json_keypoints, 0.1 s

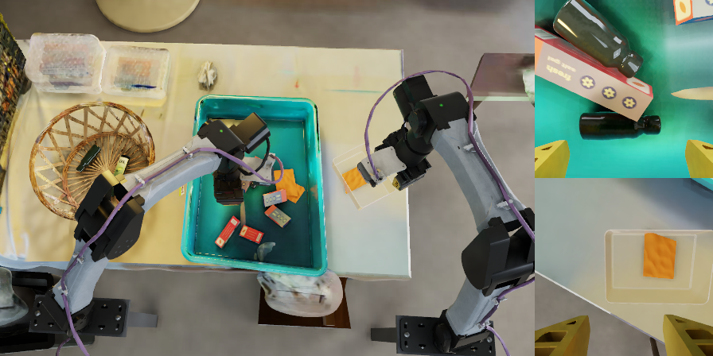R 325 -252 154, -13 18 -97, 85 53 -1, 43. L 320 88 42, -1 -2 -100, -100 -8 1, 70. Camera -7 -13 1116, 30 2 -95, 6 -100 0
{"right": {"points": [340.9, -274.1, 271.2, 298.5, -269.1, 154.7, 351.9, -235.4, 153.8]}, "left": {"points": [320.7, 89.9, 162.2, 275.0, 83.8, 42.6, 364.9, 91.3, 41.9]}}

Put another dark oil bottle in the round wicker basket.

{"right": {"points": [340.9, -274.1, 271.2, 298.8, -269.0, 154.7, 351.6, -235.6, 153.8]}, "left": {"points": [321.3, 88.4, 153.9, 276.4, 81.4, 34.0, 366.5, 89.7, 33.9]}}
